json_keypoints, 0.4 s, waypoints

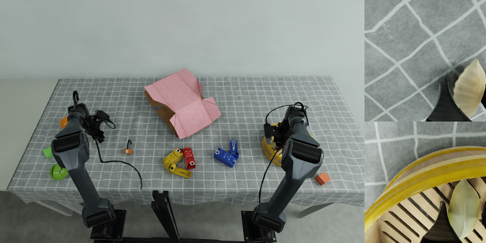R 340 -434 33, -2 0 -100, 100 -9 -2, 37. L 377 435 18, -4 -1 -100, -60 -80 3, 37. Camera -154 -21 939, 57 3 -82, 2 -100 -2
{"right": {"points": [342.4, -434.7, 153.0, 311.9, -431.9, 33.5, 368.8, -437.0, 32.5]}, "left": {"points": [381.2, 435.7, 138.1, 359.8, 412.1, 18.9, 393.6, 457.6, 17.3]}}

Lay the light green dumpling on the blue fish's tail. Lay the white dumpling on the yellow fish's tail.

{"right": {"points": [342.7, -431.7, 149.4, 330.3, -430.5, 29.6, 350.2, -432.1, 29.2]}, "left": {"points": [380.2, 433.8, 133.7, 369.8, 424.7, 14.0, 381.6, 440.9, 13.5]}}
